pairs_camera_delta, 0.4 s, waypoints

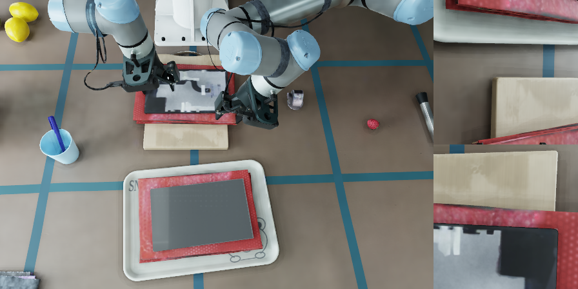R -167 -158 885, 11 41 91, -99 9 8, 81. L 30 -74 855, -47 38 80, -88 -16 -44, 60. Camera 799, 5 -41 -91

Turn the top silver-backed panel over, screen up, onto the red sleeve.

R: position x=+32 y=-1 z=+2 grip=-1 | L: position x=-2 y=-1 z=+0 grip=-1
